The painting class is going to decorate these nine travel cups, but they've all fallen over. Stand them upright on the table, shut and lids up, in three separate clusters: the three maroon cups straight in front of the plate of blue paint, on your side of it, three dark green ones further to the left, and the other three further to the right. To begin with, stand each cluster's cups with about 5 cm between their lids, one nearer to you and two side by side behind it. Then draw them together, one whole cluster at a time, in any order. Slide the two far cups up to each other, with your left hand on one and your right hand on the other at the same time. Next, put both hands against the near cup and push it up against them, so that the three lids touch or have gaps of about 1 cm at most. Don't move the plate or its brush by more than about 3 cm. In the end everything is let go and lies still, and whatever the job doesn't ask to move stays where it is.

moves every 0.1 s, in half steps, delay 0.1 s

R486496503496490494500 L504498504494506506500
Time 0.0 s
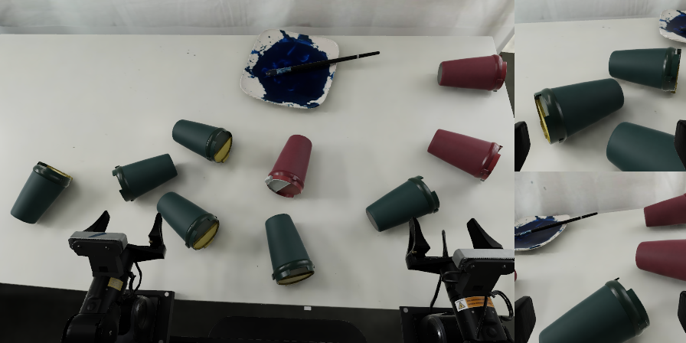C567 R570672295499527596599510499100 L423675302503536593600505495100

R472494506493480488500 L510498507489512515500
R450488509489466479500 L519494517481520525500
R437482514486456469500 L523488525478528533500
R419476516486444461500 L530486538474536543500
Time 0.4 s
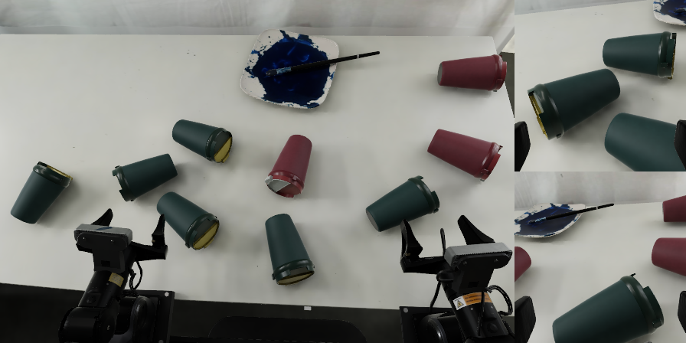C567 R564672296488532594599505511100 L425676303506545589598512487100

R405472519486436457500 L535486550473542548500
R393472518485432453500 L539488560471548550500
R389474518487430451500 L544490568469552552500
R383478516489430451500 L546496574467556552500
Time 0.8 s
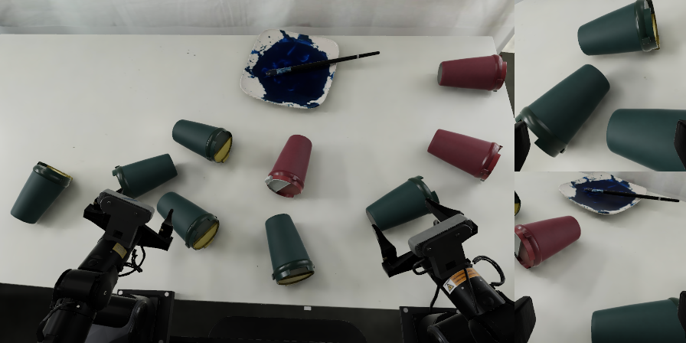C567 R548668298465546582588487546100 L430675310511563577587532462100

R381480515491428448500 L548506575463556552500
R373486513493428450500 L546510578463558554500
R366490509493428450500 L544512578465562554500
R358494508495428450500 L544512578467564554500
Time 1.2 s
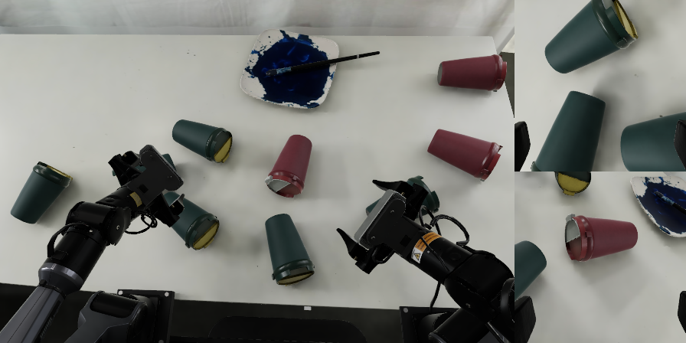C567 R528664300451561562556468576100 L437675323512580559559542431100

R356496508499428450500 L544512578467566556500
R354500508503428452500 L544512578469568556500
R352504506507428452500 L540514576471568556500
R364506503510434457500 L538520574471568556500
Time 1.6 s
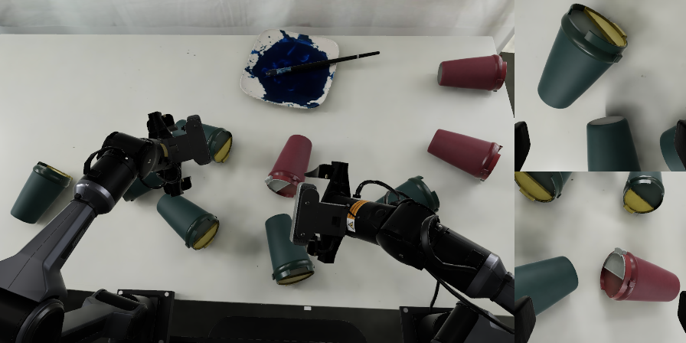C567 R504663302448576540512460591100 L445676337504591540517539410100

R378506503512440461500 L538522572471566556500
R408508503510452467500 L534526564473560554500
R428508504509460473500 L527530557475554549500
R462508504505476482500 L516538543478542541500
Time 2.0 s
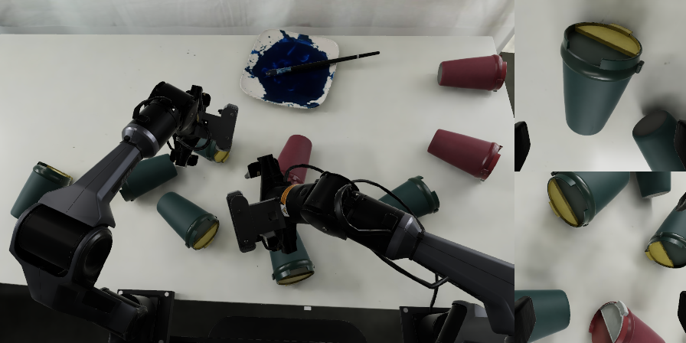C567 R484663302452583529476456587100 L451679350490595528474524407100

R484508501503488490500 L506544534482532533500
R498508500502494494500 L501532516487518521500
R498506502 L498518506493508510500
R500506502 L500506500496504504500
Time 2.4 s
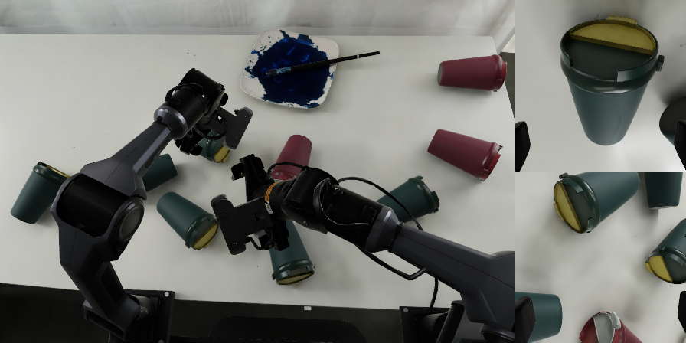C567 R480663302454585527467456584100 L453685356479595523456512411100

R500506502
R500506502
hold
hold
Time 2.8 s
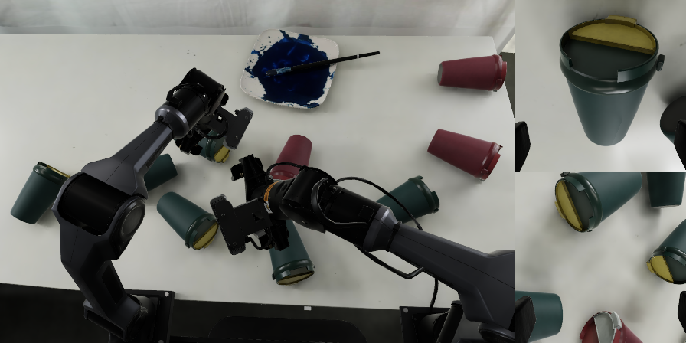C567 R480664303455585526466457584100 L453685356479595523455511411100

hold
hold
hold
hold
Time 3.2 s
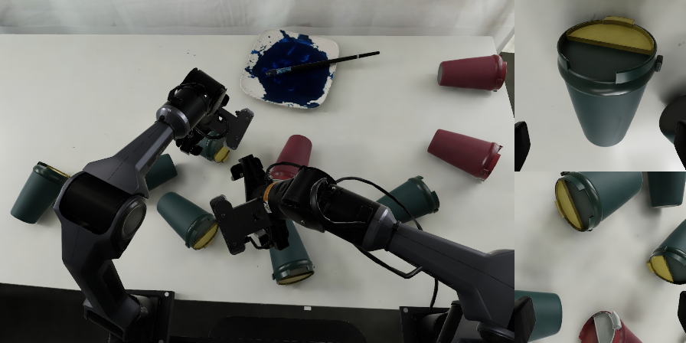C567 R480664303455585526466457583100 L453686356478595522455510411100

hold
L492522506
L485546511498498502500
L481568515
L479580517
L477574515
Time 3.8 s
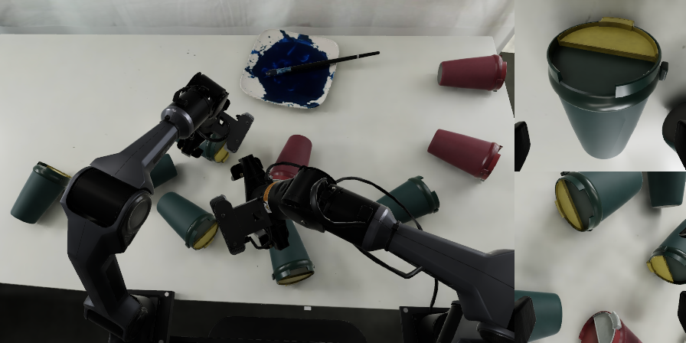C567 R480664303455585526466457583100 L452692356476595520454507412100

L479566515
L483554513
L485546511
L488534507
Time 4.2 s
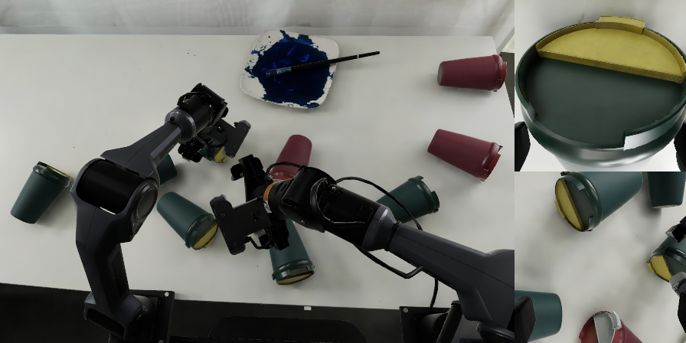C567 R480664303455585526466457583100 L449702358476595520453507412100

L488526505
L492518502
L492512500
L494508500500496498487
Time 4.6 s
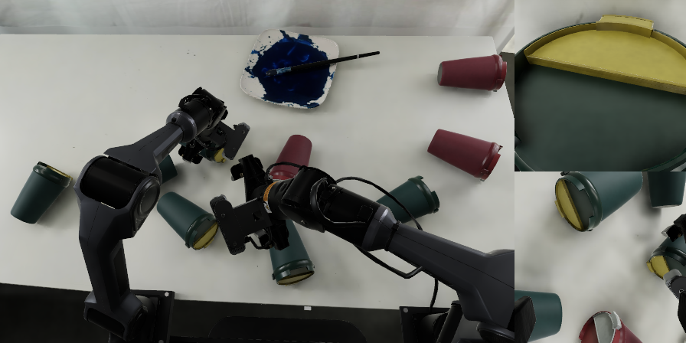C567 R480664303455585526466457583100 L448705359476595520453507412100

L494506500500496498487
L494506500500496498493
L494504500
L496504500
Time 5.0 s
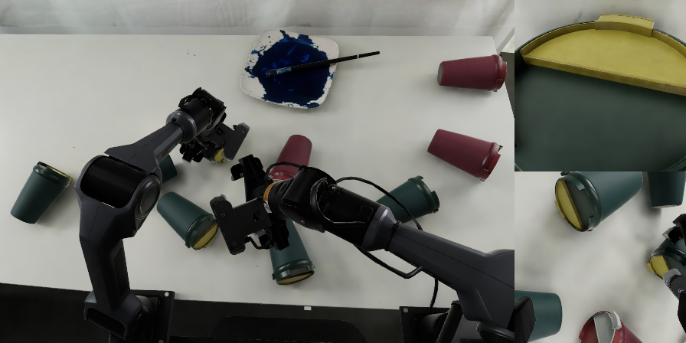C567 R480664303455585526466457583100 L448706359476595520454507412088

L498504498
L500504498500500500472
L500502498500500500472
L500500500500500500483
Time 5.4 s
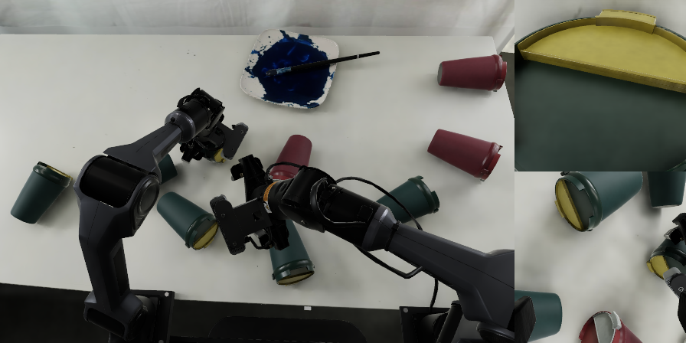C567 R480664303455585526466457583100 L447706359476595520455507411078

L502500498500500500483
L500500498500500500483
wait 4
L502484500502496496490
L502466502504492494490
L498458504513478483490
L495450510523466473490
L487454519532452460490
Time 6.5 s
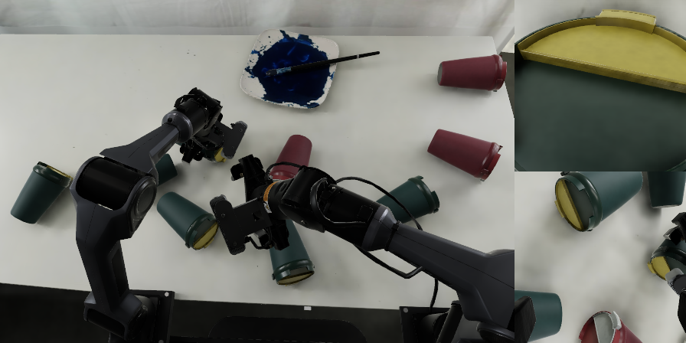C567 R480664303455585526466457583100 L447705358479596520461511409078

L486458529539444452490
L484464531543438446490
L482466533543434446490
L480464533545434443490
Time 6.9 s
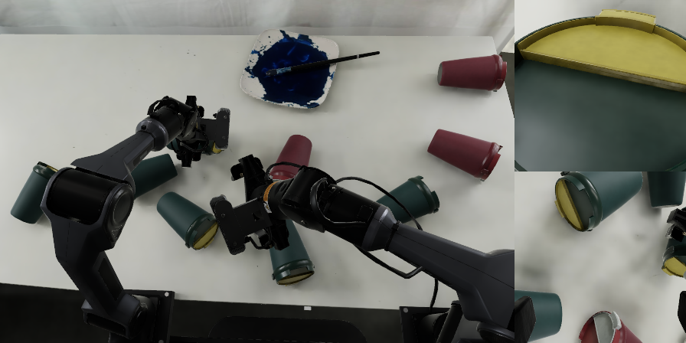C567 R480664303455585526466457583100 L443703359493595532497531405078

L478460533545434443490
L474460531545434441490
L472462530543434442490
L471464528543434440490
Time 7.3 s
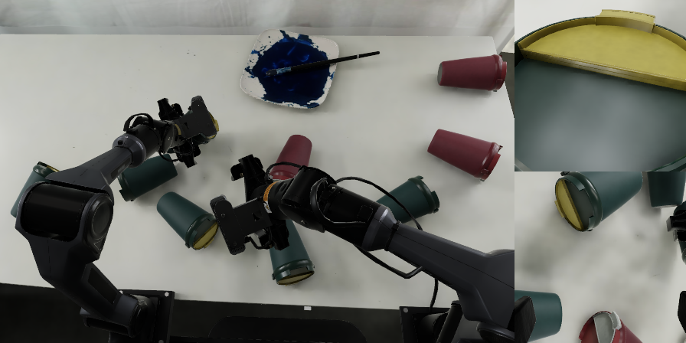C567 R480664303455585526466457583100 L439699362505586551541545421078

L471464526543434440490
L471464524543434440490
L469462522543436438490
L469462518543440440490
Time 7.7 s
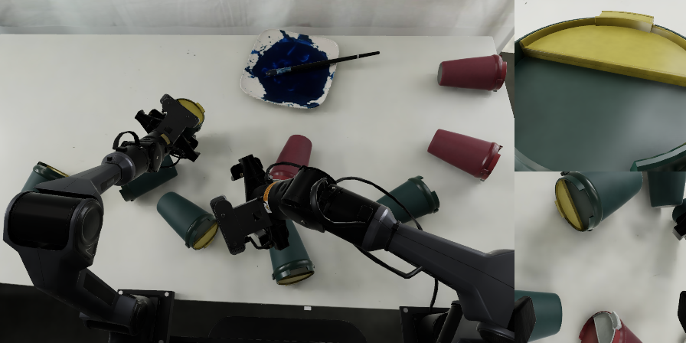C567 R480664303455585526466457583100 L434697364507571570579539453078

L467462514543442440490
L469466512541450446490
L467468514539456450490
L473480514536466462490
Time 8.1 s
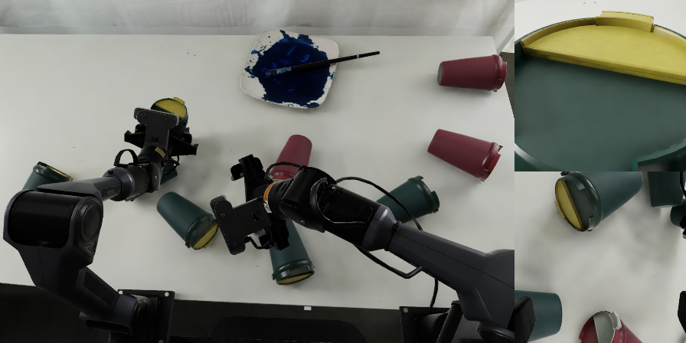C567 R480664303455585526466457583100 L430695363502556583598517487078

L477490513530474470490
L487496513523484483490
L497504510515492489490
L500504508510498495490
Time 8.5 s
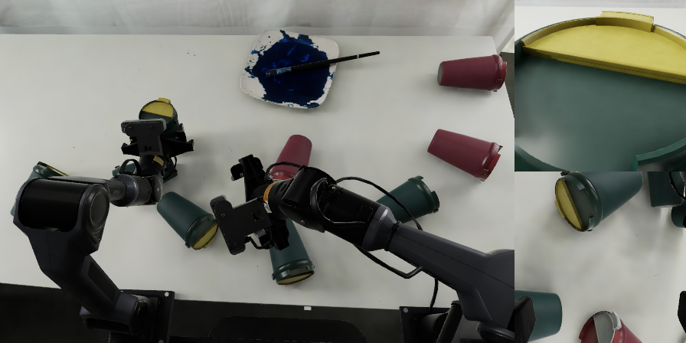C567 R480664303455585526466457583100 L426696364497545589600502502078

L500502506506500498490
L500502506
L502502506
L502502504
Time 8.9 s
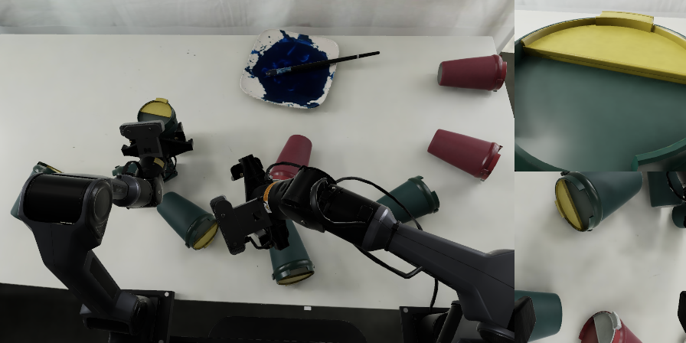C567 R480664303455585526466457583100 L426696364497542591600500504078

L504502504
L504502504
L502502504
hold
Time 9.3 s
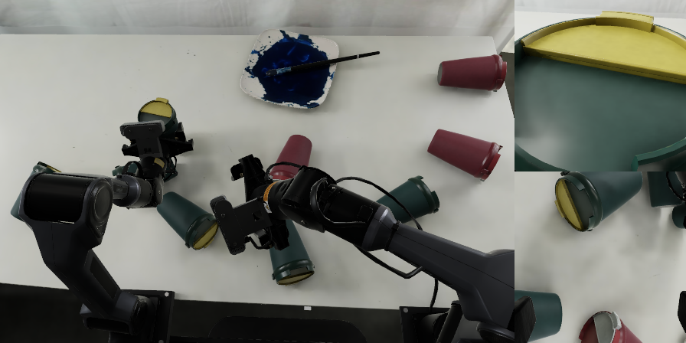C567 R480664303455585526466457583100 L426696365497542591600500503078

R509506512504494492500 L500502502500500500523
R517512525507488486500 L502500502500500500523
R530528544510476471500 L500500500500500500516
R543538560510468463500 L500492502
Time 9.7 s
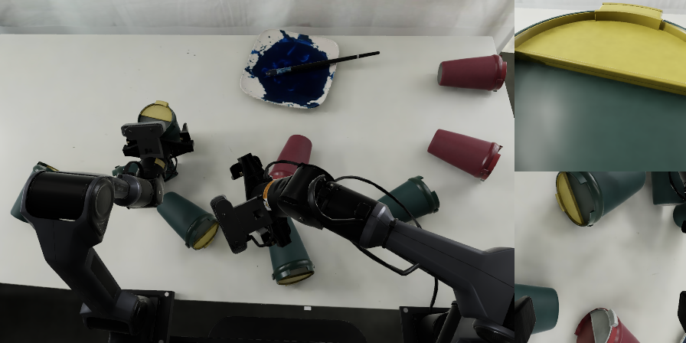C567 R481666305458587526460456581100 L426697364497543590600500503098

R558550575509458453500 L499484490
R569556582509450447500 L501480480
R571550584511444445500 L497470452498500504500
R573544584511442445500 L496466430492502508500
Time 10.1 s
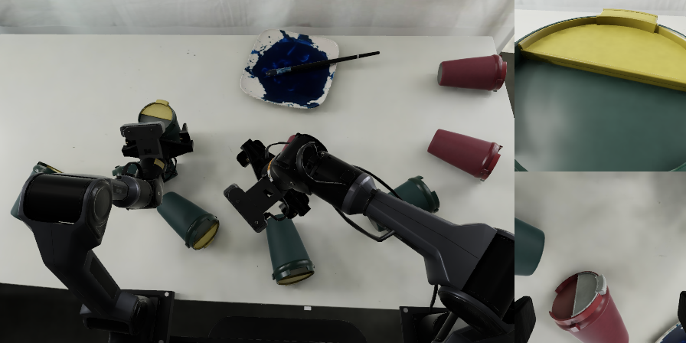C567 R490674317475594523433465566100 L426696363497542591600500503098

R564538577511446449500 L497476408479512525500
R560538571509450453500 L496488398466522540500
R545542552504464466500 L516494391461540548500
R532546536501476476500 L536494390459552550500
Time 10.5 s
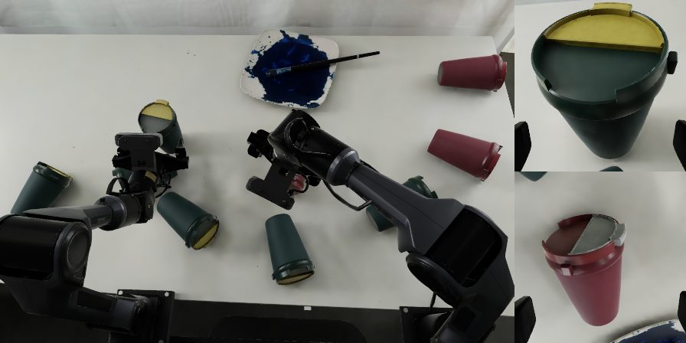C567 R500681330493597525410483541100 L426691350498552585599513494098

R517530519499488486500 L562482386466564546500
R508514508500496494500 L580470387472572542500
R504502502 L588458385482572533500
L592452385488572529500
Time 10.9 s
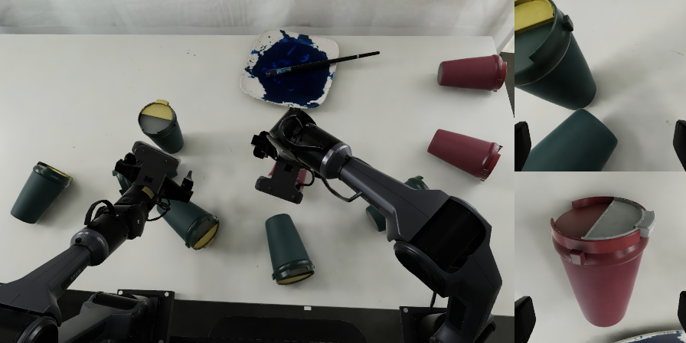C567 R502686333499597524407490534100 L436686333512567573585531458098

L588448381495572522500
L584446381499572520500
L577454374501576520500
L573462368499576518500
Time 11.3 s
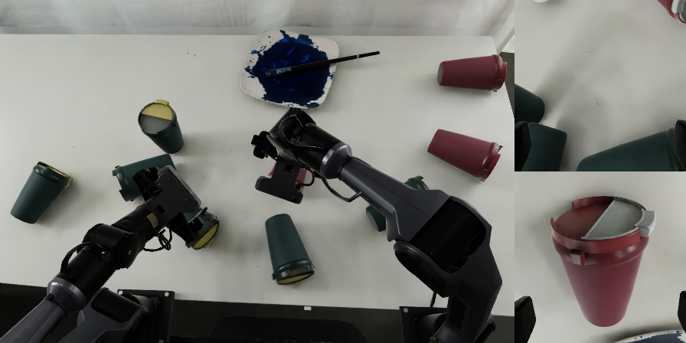C567 R503686333499597524407490534100 L450678313531572562556538427098

L561480366495578522500
L551494369491578525500
L538508384489570525500
L530514398489564525500
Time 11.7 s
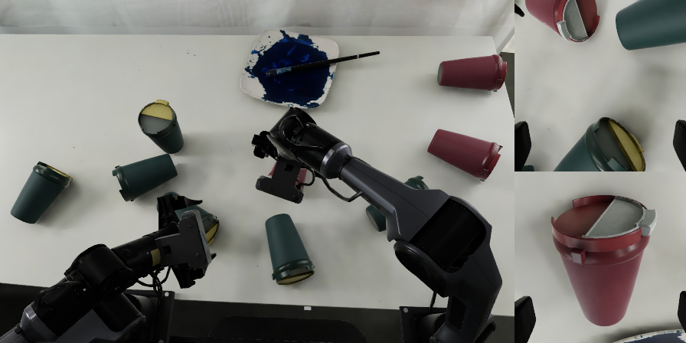C567 R503686333499597524407491534100 L461675292546579542516539409098

L522516423491552521500
L517516441491542517500
L510512465495526510500
L507506480496514504500
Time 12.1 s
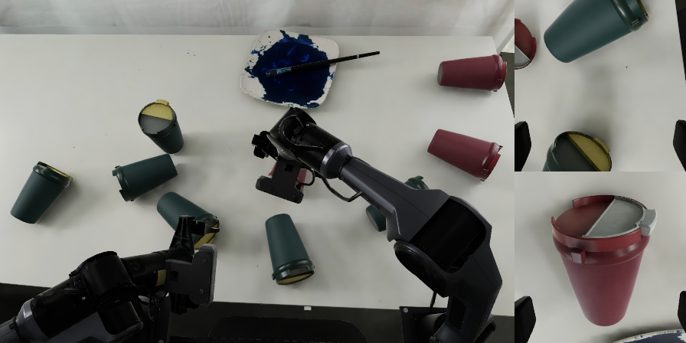C567 R503686333499597524407491534100 L464677280546585525486535408098

L503500490
L504500494
L504500494
L504500494
L502500496
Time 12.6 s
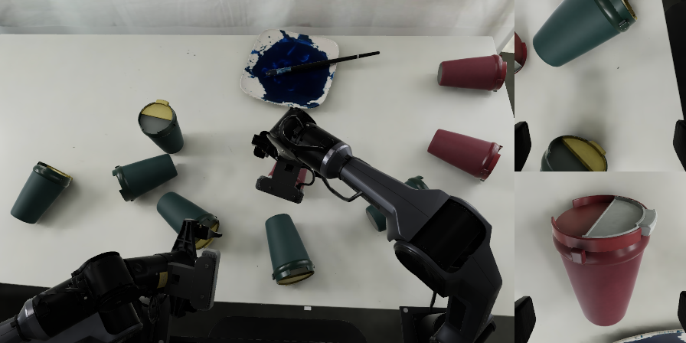C567 R503686333499597524407491534100 L465678279546586523482534408098

hold
hold
hold
hold
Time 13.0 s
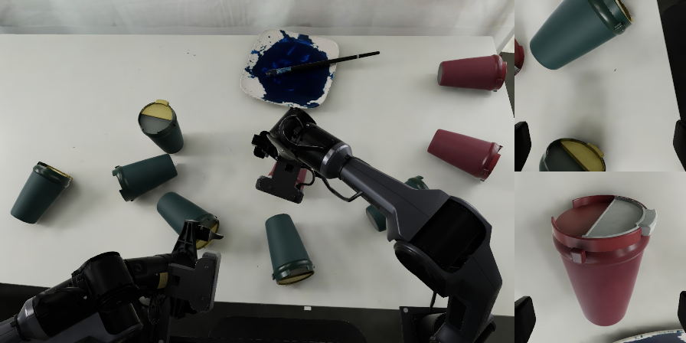C567 R503686333499597524407491534100 L465678278546586522481534408098

hold
R498524508
R499548514
R499568518
R499586518
R501584516
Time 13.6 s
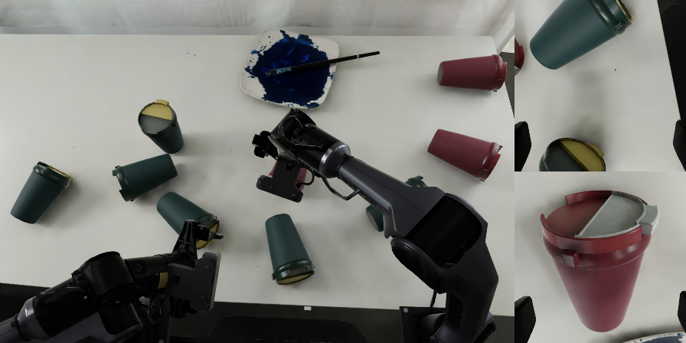C567 R502691336498597525407489534100 L465678278546586522481534408098

R501578514
R503564510
R502556508
R502546504
